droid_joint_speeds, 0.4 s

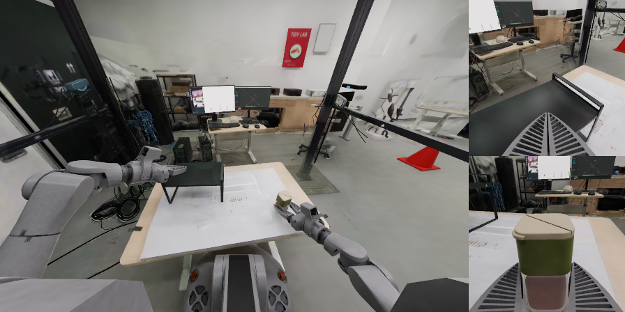R joints -102 -19 7 -107 13 -7 22, 359 -240 48, 87 33 -38, 35 -94 0, 73. L joints 82 33 -26 -132 -20 61 -44, 403 266 262, 74 -45 -50, -52 -85 0, 0. Base. Camera -114 23 673, 84 0 -55, 0 -100 0

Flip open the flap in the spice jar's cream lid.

[-0.07, -0.02, 0.05, -0.25, 0.02, -0.19, -0.01, 0.73, 0.00, 0.00, 0.00, 0.00, 0.00, 0.00, 0.00, 1.00, 0.000, 0.000, 0.000]
